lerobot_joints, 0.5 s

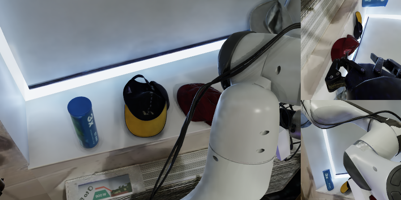R joints -14 27 -47 -134 84 91 -75, 417 -266 141, 73 57 -39, 21 36 91, 86. Camera -148 188 970, 63 -13 -77, -20 -98 1
{"j1.pos": -13.9, "j2.pos": 27.3, "j3.pos": -47.0, "j4.pos": -133.6, "j5.pos": 84.5, "j6.pos": 90.9, "j7.pos": -74.6, "grip.pos": 99}

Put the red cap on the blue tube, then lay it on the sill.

{"j1.pos": -30.3, "j2.pos": 48.1, "j3.pos": -37.4, "j4.pos": -123.1, "j5.pos": 87.8, "j6.pos": 70.0, "j7.pos": -79.9, "grip.pos": 99}
